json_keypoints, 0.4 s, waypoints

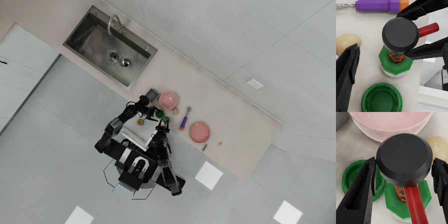R 424 2 144, 88 26 -39, 28 -96 1, 42. L 433 53 195, 9 -88 -46, -99 -10 0, 65. Camera 422 -28 1478, 5 3 -100, 49 -87 0
{"right": {"points": [317.6, -29.3, 190.5, 414.9, 31.4, 143.6, 432.4, -28.0, 144.0]}, "left": {"points": [422.1, 159.1, 249.8, 390.8, 48.7, 194.8, 475.2, 57.6, 194.4]}}

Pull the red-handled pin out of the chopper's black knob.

{"right": {"points": [328.1, -55.9, 192.5, 426.2, -2.9, 146.9, 434.1, -21.2, 147.1]}, "left": {"points": [422.1, 158.8, 249.9, 391.2, 48.4, 195.0, 475.0, 57.2, 194.6]}}
